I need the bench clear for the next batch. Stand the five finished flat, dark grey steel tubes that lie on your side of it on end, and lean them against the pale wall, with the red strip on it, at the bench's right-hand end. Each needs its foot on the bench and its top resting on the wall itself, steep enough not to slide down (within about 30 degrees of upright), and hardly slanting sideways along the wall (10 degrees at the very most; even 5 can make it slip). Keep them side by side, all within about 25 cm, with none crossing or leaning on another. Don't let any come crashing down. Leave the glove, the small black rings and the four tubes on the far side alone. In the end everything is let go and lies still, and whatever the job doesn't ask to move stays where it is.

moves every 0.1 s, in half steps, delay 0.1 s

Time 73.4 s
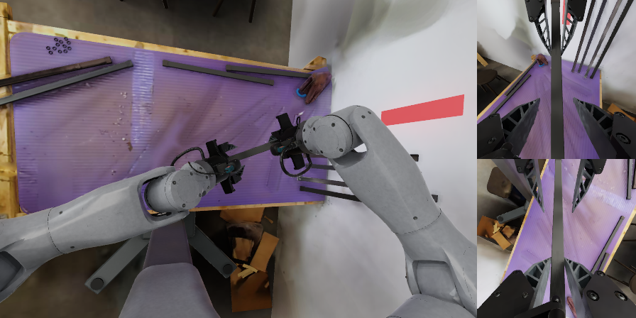C607 R572655259488599496466500594020e613567197 L548663250572563528536500407055e427613208

R642542549510524469490e496510504
R682546546509528461490e494514506
R709542536509530455490e494516506
R730532518506532449490e492516507
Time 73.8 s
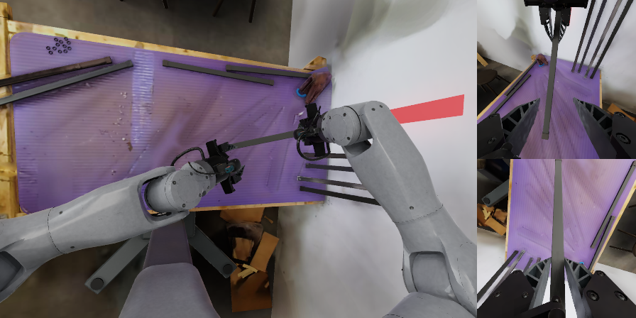C607 R607663270515599505483498599020e612568198 L548663250572563528536500407055e427613208

R732518494504530448490e492516507
R723504475502526450490e494516504
R702492460498522454490e494514504
R669484453495518460490e494514504
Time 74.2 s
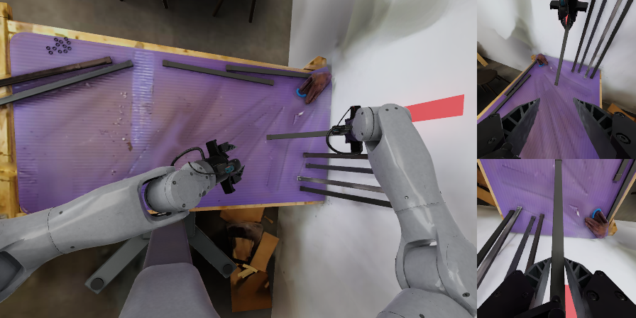C607 R652663267549587501501498600020e611571198 L548663250572563528536500407055e427613208

R625484458496514468490e494512504
R572490470497508482490e496508502
R527498486497504492490e498504502
R506502496
